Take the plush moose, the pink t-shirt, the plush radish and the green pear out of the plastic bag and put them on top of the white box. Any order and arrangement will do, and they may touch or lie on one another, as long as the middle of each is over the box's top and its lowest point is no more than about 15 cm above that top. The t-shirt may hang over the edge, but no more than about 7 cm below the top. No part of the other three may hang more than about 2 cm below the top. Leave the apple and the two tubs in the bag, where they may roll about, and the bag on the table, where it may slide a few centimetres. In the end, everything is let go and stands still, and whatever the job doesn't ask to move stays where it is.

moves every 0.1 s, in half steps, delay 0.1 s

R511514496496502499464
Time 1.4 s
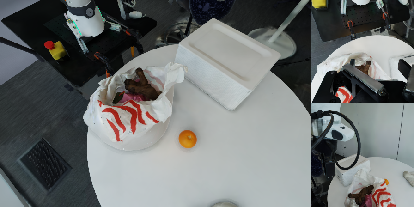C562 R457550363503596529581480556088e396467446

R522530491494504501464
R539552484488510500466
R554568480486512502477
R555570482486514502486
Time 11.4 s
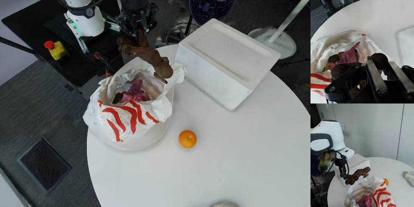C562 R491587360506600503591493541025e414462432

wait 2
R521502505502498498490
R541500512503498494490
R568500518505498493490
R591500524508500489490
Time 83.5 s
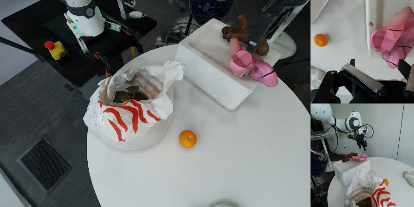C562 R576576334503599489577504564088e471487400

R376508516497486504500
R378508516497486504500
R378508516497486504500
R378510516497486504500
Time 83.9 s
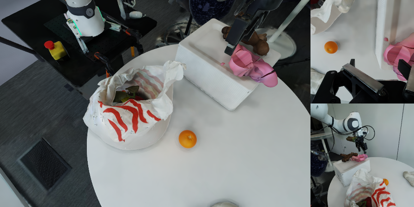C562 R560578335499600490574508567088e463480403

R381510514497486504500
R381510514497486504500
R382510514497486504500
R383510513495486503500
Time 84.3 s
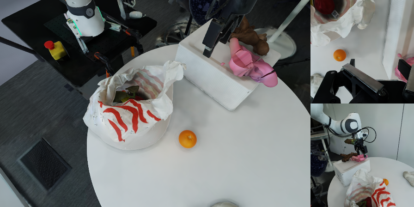C562 R545580335494599491570510571088e455474405

R385510513495486503500
R387516511495486503500
R387520509497486504500
R390524506497486504500
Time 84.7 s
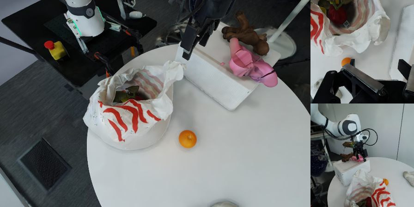C562 R530582334490599491566514573088e448470408

R395530500495484503500
R397534497493482503500
R402538495494480501500
R412540495494480501500
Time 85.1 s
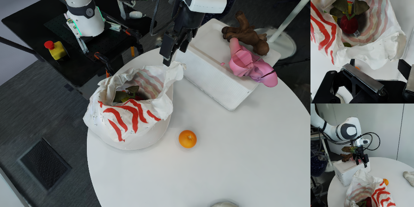C562 R516587332485598490562517577088e444468409

R424538494494480499500
R438532497494482499500
R452526499494484499500
R462518500494486497500
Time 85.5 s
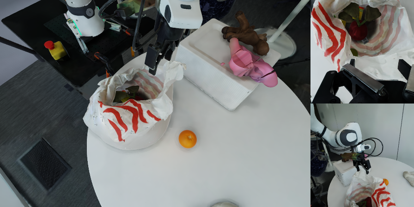C562 R505593330483598488556520581088e441467409

R471510504495488495500
R475508504495490495500
R477508505495490495500
R479508505497490495500
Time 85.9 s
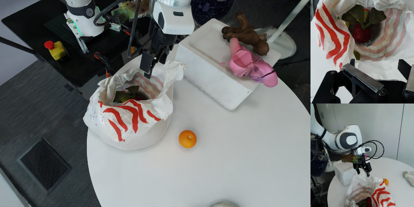C562 R502596329482598487553521582088e441467408

R479508503497490495500
R477508503497490495500
R480508501495492495500
R485506504497492495500
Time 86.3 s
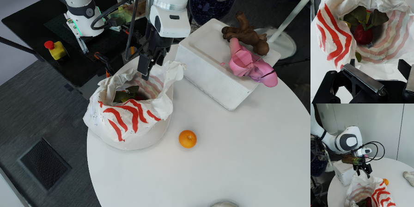C562 R499597328482597486551521583088e441467408

R489504506497494495500
R493502507497494495500
R495500507497494495500
R495500507497494495500
R495500507497494495500
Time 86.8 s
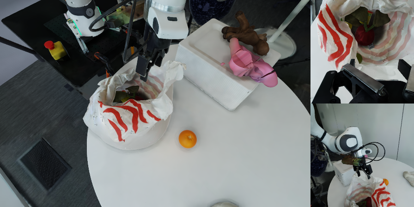C562 R498598328482597486551522583088e441467408

R495500507497494495500
R495496507
R497494508
R499494506
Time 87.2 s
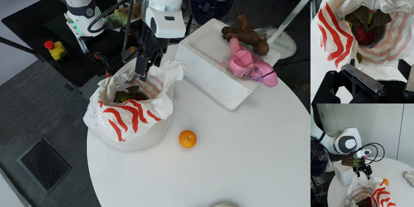C562 R498598328484597484549522584088e439467408

R502496502
hold
hold
R500504498
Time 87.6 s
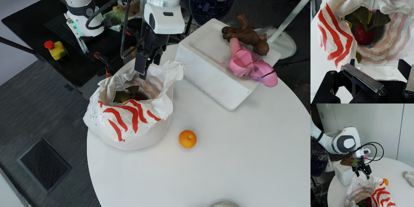C562 R497597329485597483549522584088e438466409

R500504498
R500504498
R502504498
R502504498
R502504498
R502504498
R491520491505498497500
R482536485507496493500
R469558479514494490500
R459574476518492487500
R461570478516494486500
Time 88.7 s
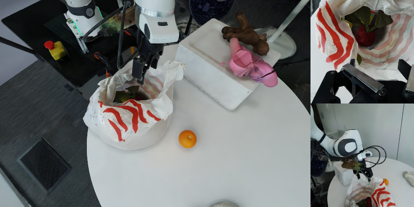C562 R494602327487598486547518587088e439467407

R461574476516492486500
R463576476517492484500
R468568481516492486500
R474572482514492488500
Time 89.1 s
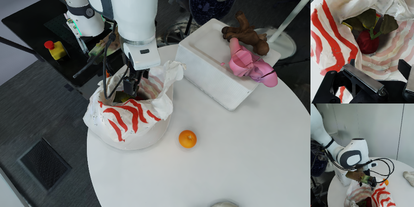C562 R487613323494600494543508590088e442470400

R482574485512494488500
R494574489507496491500
R500574488505498493500
R505572491
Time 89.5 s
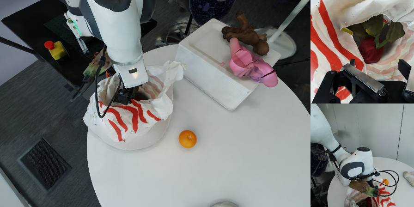C562 R482624322498600500540501592088e444474393

R511570492
R512552490
R512546490
R512540490
